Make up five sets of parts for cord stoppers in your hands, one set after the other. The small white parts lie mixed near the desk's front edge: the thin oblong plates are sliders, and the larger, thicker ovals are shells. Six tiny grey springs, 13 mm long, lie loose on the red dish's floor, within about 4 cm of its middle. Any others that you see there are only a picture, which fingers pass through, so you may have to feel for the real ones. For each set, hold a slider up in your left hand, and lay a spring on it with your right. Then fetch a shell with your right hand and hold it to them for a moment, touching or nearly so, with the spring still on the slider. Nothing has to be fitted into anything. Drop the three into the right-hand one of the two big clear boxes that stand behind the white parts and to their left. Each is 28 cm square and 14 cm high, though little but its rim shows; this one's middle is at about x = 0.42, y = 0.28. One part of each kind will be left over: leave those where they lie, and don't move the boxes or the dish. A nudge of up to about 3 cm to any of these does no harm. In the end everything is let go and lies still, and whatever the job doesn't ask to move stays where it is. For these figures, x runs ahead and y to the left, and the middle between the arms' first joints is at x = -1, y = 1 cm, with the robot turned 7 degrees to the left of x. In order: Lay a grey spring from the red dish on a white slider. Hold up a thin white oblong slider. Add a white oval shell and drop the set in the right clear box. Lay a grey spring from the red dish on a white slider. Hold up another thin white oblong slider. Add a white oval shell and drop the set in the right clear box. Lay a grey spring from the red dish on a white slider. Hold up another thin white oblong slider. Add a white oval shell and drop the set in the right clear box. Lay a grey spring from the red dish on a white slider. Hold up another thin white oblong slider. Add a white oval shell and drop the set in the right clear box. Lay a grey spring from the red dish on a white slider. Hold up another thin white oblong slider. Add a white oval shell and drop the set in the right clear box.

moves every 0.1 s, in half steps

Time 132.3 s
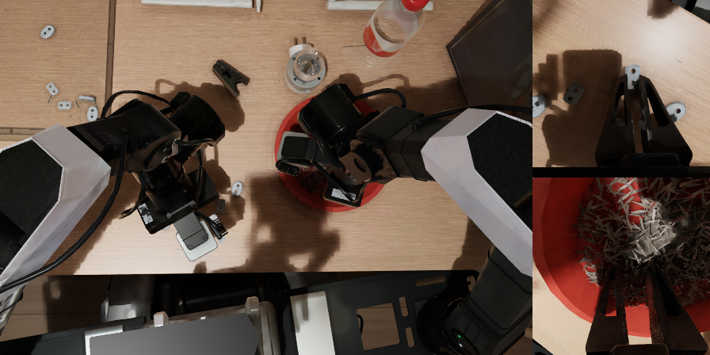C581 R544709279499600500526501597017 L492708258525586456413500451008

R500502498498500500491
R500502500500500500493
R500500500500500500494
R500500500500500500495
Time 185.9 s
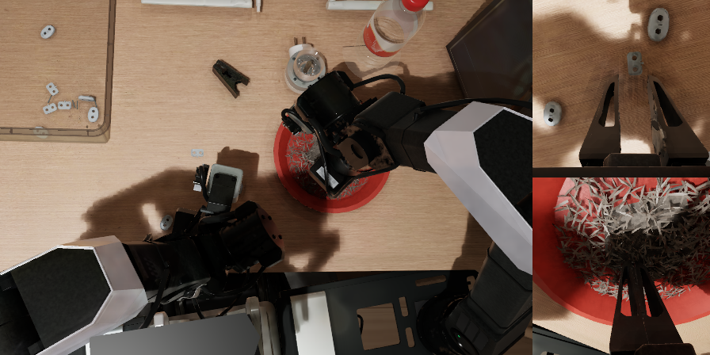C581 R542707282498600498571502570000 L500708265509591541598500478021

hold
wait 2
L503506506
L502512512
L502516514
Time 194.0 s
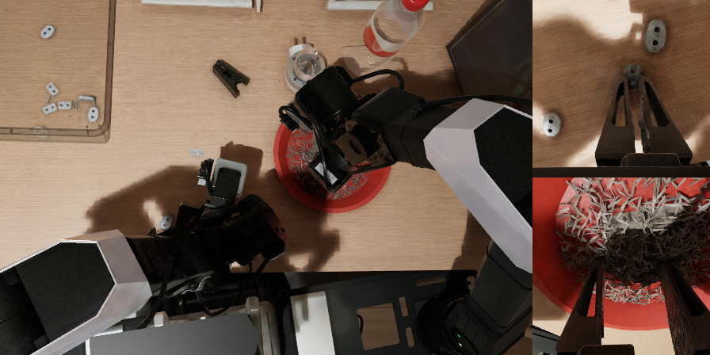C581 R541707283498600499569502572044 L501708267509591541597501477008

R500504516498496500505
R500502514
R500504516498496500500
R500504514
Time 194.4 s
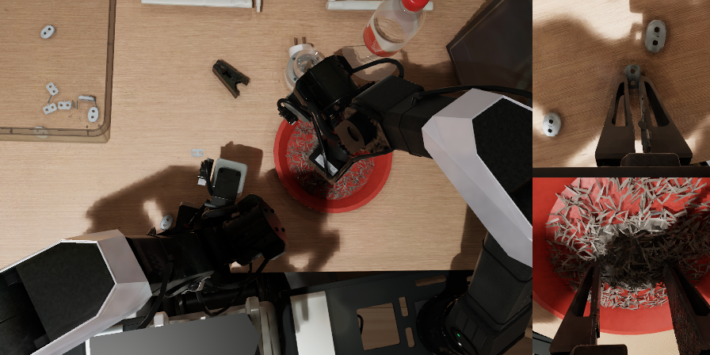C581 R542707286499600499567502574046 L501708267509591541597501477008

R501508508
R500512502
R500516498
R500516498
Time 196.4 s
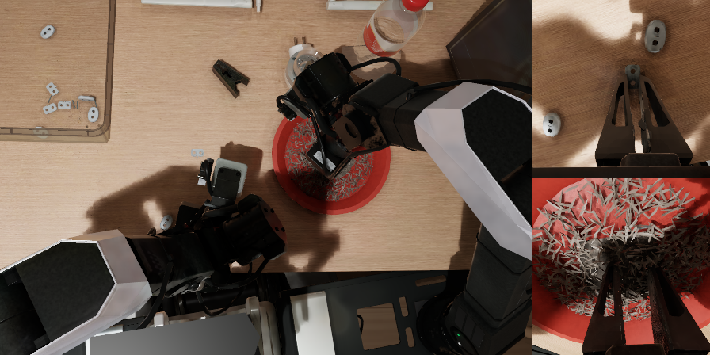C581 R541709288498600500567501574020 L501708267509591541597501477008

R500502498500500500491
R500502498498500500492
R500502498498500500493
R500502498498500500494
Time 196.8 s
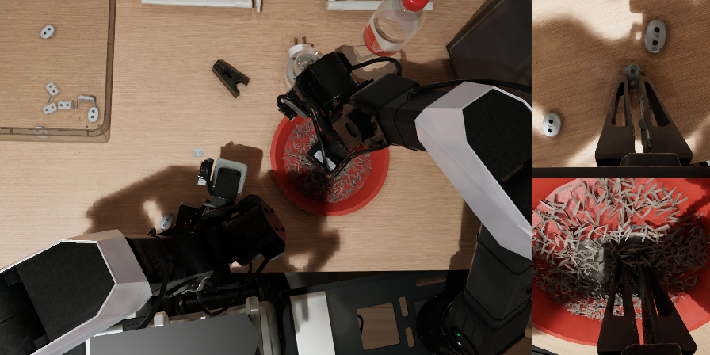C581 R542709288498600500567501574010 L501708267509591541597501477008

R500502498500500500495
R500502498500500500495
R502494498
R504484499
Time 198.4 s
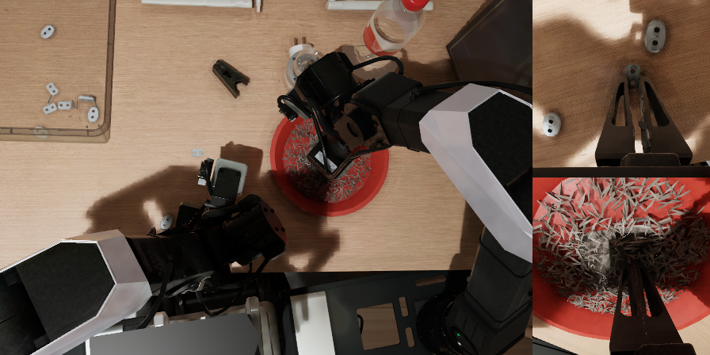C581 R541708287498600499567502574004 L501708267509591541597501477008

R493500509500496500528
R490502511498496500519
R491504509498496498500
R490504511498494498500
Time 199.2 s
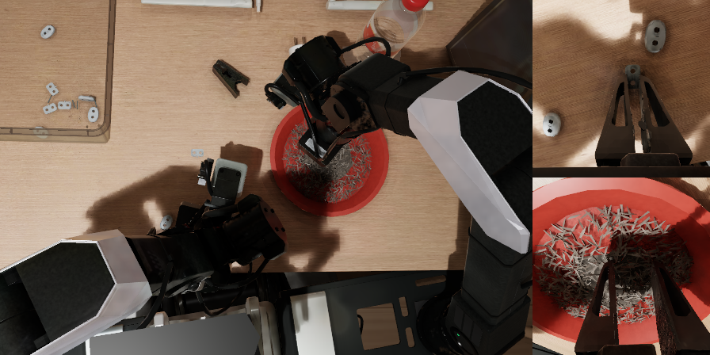C581 R538708292498600499563502577027 L501708267509591541597501477008

R490504511498494498500
R490504511
R489504509498494500500
R495508505
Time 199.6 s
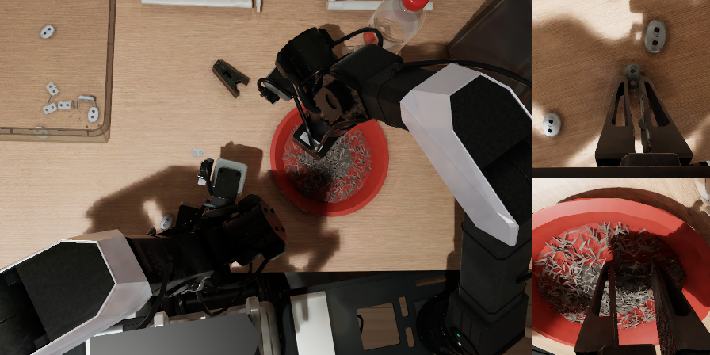C581 R536708294498600498561503579027 L501708267509591541597501477008

R498514500
R500518498
R500518498
R503518496
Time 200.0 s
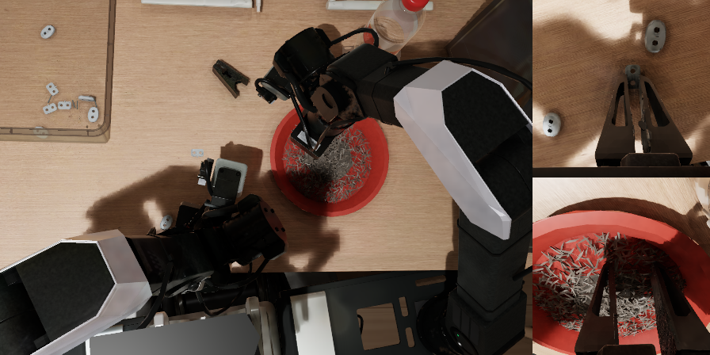C581 R535709295498600498560502580027 L501708267509591541597501477008

R503518494
R500500500500500500500
hold
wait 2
R500504498500500500495
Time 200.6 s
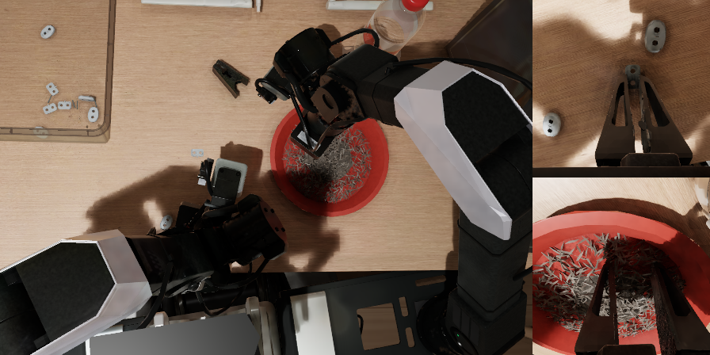C581 R535709295498600499560502580026 L501708267509591541597501477008

R500504498500500500495
R500504498500500500491
R502504498498500500491
R502502498498500500491
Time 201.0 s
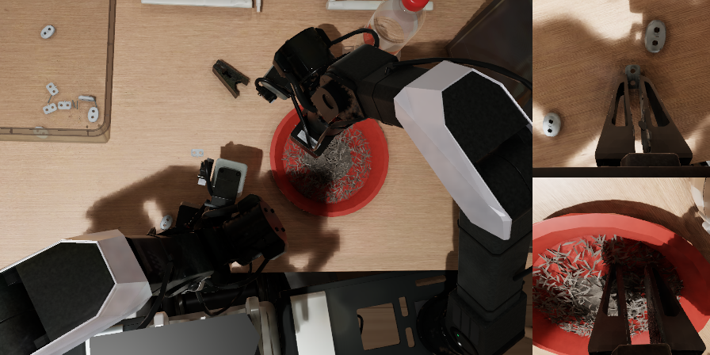C581 R535709296498600500560501580017 L501708267509591541597501477008

R500502498498500500492
R500502498500500500494
R500502498500500500495
R501502496498500500495
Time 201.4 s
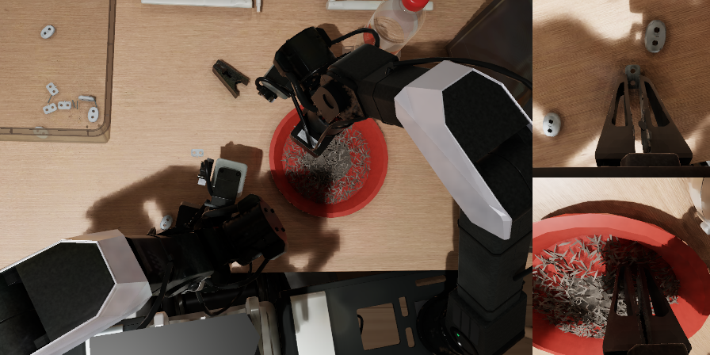C581 R535710296498600499560502580003 L501708267509591541597501477008

R501502496498500500495
R502494500
R502486500
R500486500
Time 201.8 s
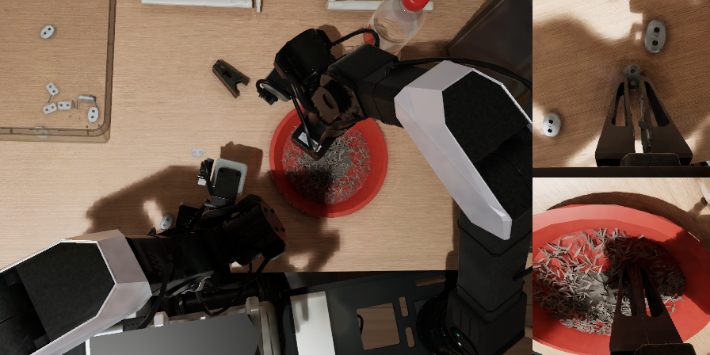C581 R536709294499600497560503580000 L501708267509591541597501477008

R497490504502500500506
R497490506
R497492506
R497492506
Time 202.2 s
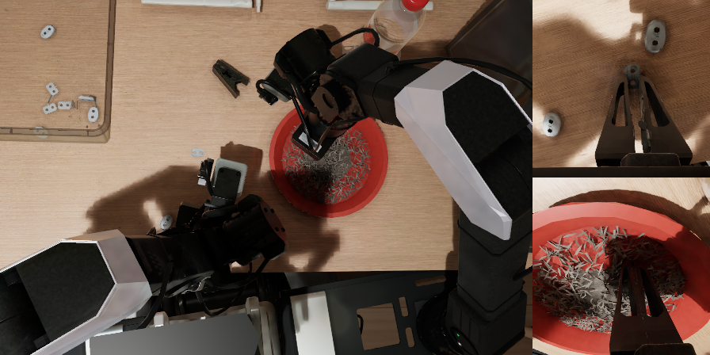C581 R536709294499600497560503580000 L501708267509591541597501477008

R497492506
R497494506
R497496504
hold
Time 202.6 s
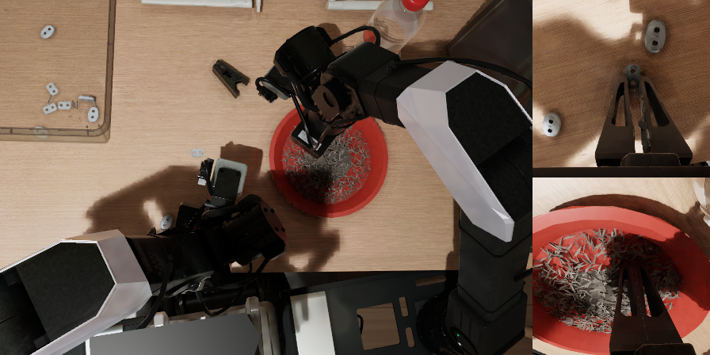C581 R535708295498600498560503580000 L501708267509591541597501477008

hold
hold
R503500494500502500540
R506500489500506500540
R508500485500508500531
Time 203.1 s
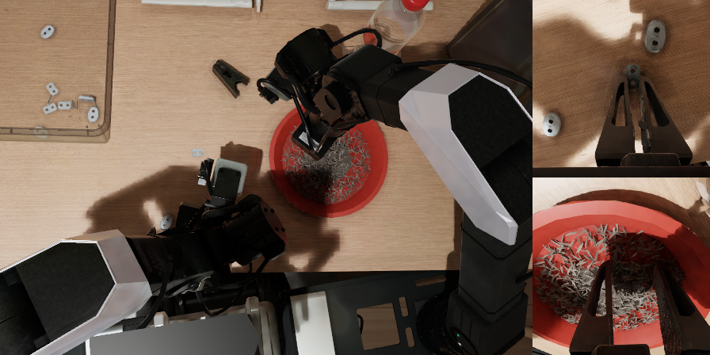C581 R536708294498600498561503579031 L501708267509591541597501477008

R508502485500508500511
R508502485500506498500
R508502483500506498500
R508500483500508500500
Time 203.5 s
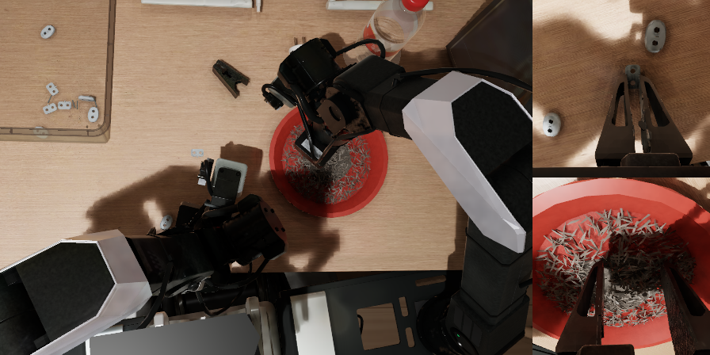C581 R537708292499600499565502576042 L501708267509591541597501477008

R508500483500508500500
R508502487
R506502487500506498500
R508502485500508498500
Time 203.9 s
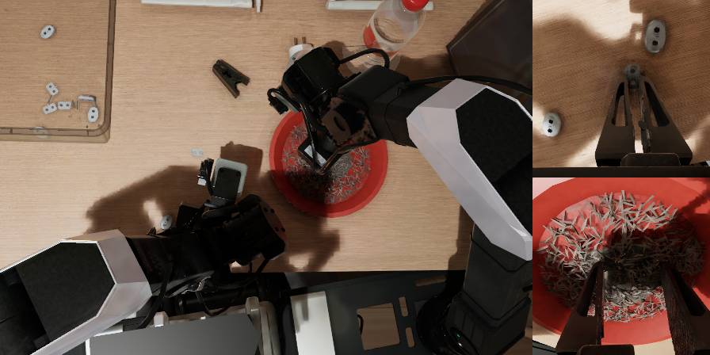C581 R538708289499600499569501573042 L501708267509591541597501477008

R506502483500506500500
R508502483498506500500
R508502485498508500500
R508500485500508500500
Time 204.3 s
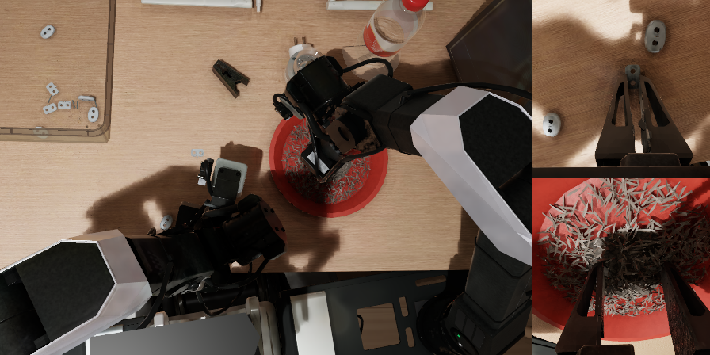C581 R540708286500600499573501569042 L501708267509591541597501477008

R508500483500508500500
R508502483500506498500
R508502487500506498500
R503506490
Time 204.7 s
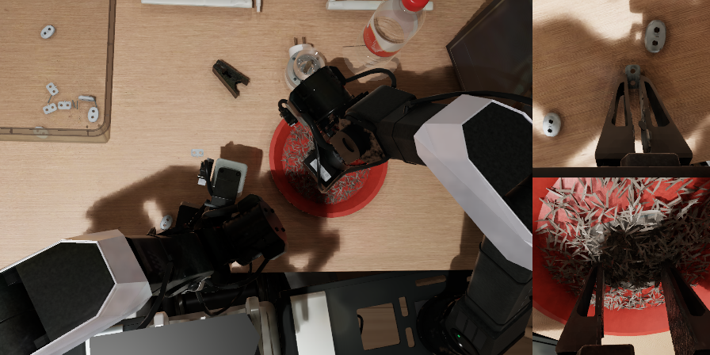C581 R541708284500600499576500565042 L501708267509591541597501477008

R501510496
R500514498
R502516498
R503518496
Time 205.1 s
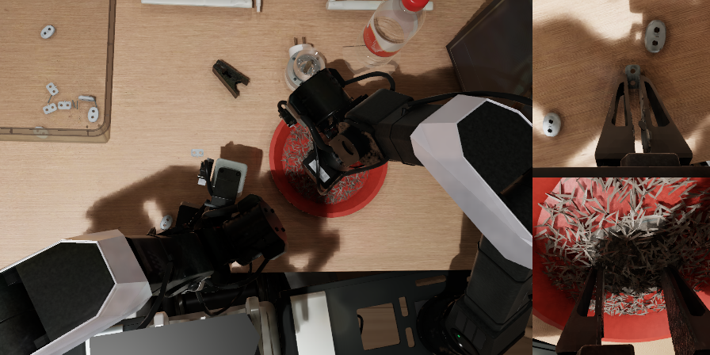C581 R541709284499600500576500565042 L501708267509591541597501477008

R503518496
R500500500500500500500
hold
R500500500
hold
R500502498500500500495
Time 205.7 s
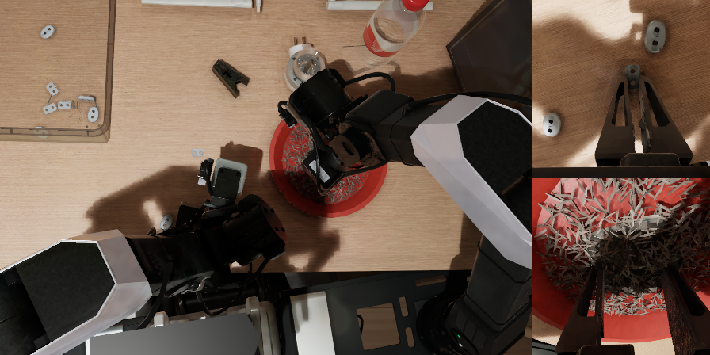C581 R541709284499600500576500565041 L501708267509591541597501477008

R500504498500500500495
R500504498500500500491
R502502500500500500491
R502502498500500500491
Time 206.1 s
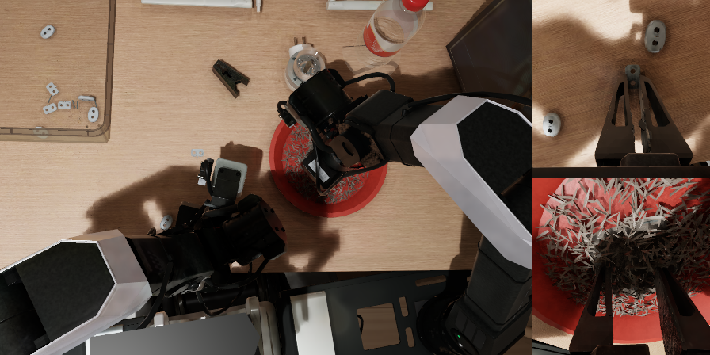C581 R540709284499600501576500565031 L501708267509591541597501477008

R502502498500500500491
R502502498500500500491
R502502500498500498491
R500500500498500498491
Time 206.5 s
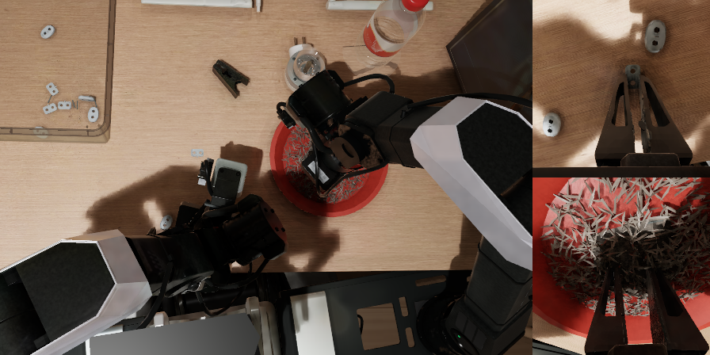C581 R540709284499600501575500566018 L501708267509591541597501477008

R500502500500500500491
R500502500500500500492
R502500500500500500494
R502500500500500500495
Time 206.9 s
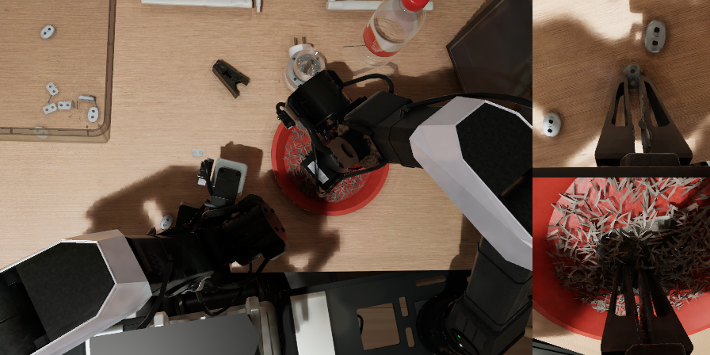C581 R540709283499600501575501566007 L501708267509591541597501477008

R502500500500500500495
R502492500
R502484500
R500486502
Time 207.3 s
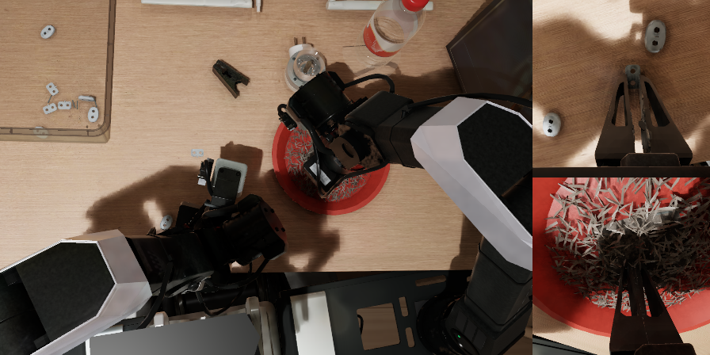C581 R541709283500600499575500566000 L501708267509591541597501477008

R495490505
R495492505
R496494503
R496494503
R496494503
R496494503
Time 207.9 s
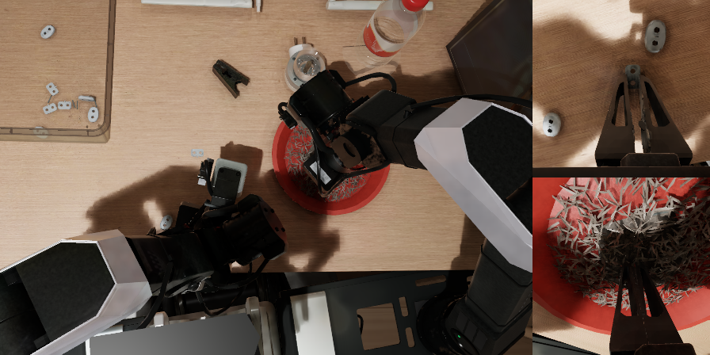C581 R541708283500600500575500566000 L501708267509591541597501477008

R496496501
hold
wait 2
R497500506500494500535
R494500511498486498535
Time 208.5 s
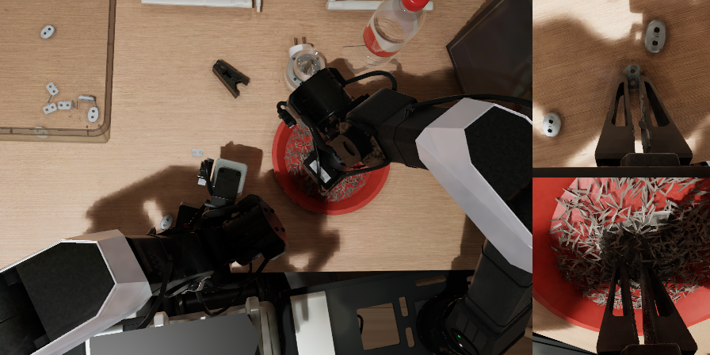C581 R540707284499600501573500568019 L501708267509591541597501477008

R490502513498484498524
R490504513498484500506
R495504507498488500500
R497504510500488498500
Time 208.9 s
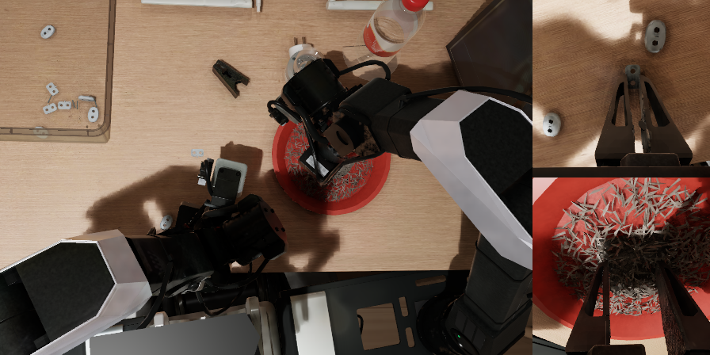C581 R539707286500600500567500574034 L501708267509591541597501477008

R494504511498484498500
R492504513498484500500
R492504513498484500500
R497504508498490498500
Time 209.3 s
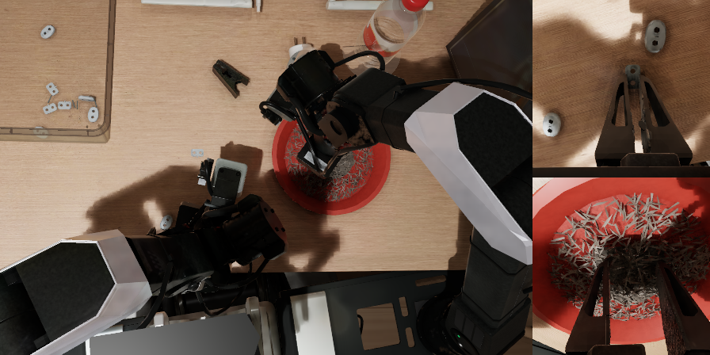C581 R537707289500600500557500582034 L501708267509591541597501477008

R499510504
R500514500
R500518498
R500518498
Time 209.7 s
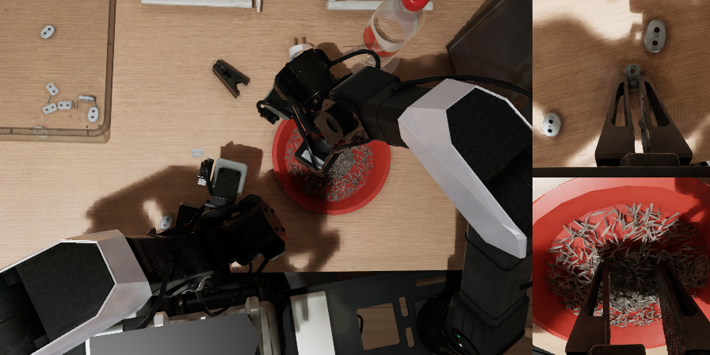C581 R537709289500600500557500582034 L501708267509591541597501477008

R503518496
R503518496
R500500500500500500500
hold
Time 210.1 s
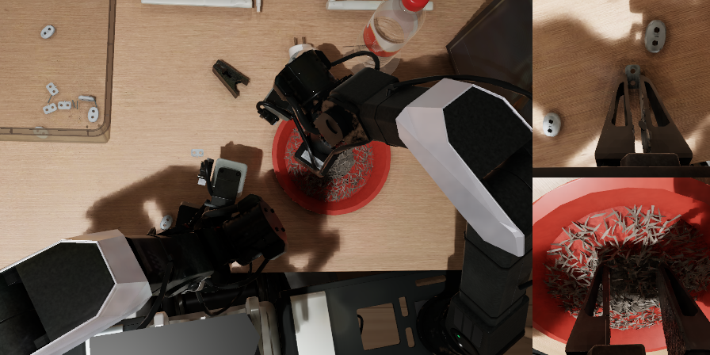C581 R537710289500600500557500582034 L501708267509591541597501477008

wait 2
R500504500500500500495
R500504500500500500495
R500504498500500500491
R500504500500500500491
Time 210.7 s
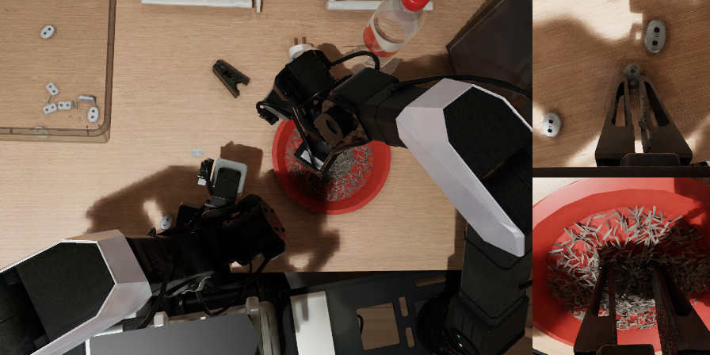C581 R537710289499600500557500582028 L501708267509591541597501477008

R502502500500500500491
R502502498500500498491
R502502498500500498491
R502502498500500500491
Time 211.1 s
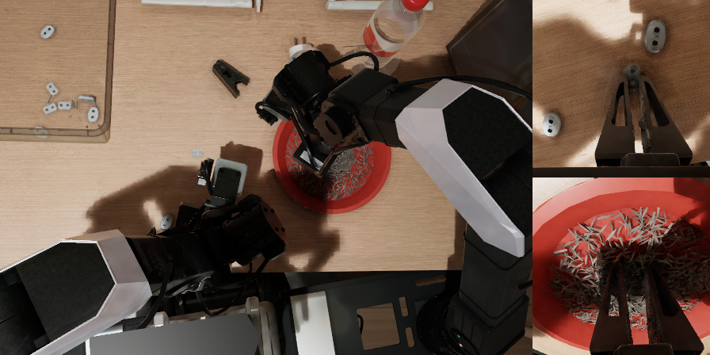C581 R536710289499600500556500583014 L501708267509591541597501477008

R502502500500500500493
R504502501500500498494
R504502501500500498495
R502502500498500500495
